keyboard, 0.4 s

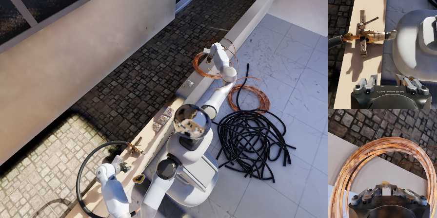R 439 1282 1210, 1 92 39, 23 -38 90, 16. L -258 1279 200, 25 93 27, 83 -6 -56, 41. Camera 1385, 0 89 46, 100 0 0

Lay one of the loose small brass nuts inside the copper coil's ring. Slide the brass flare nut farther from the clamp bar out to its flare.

R> x16 L> a12 f7 w39 i1 q2 l2
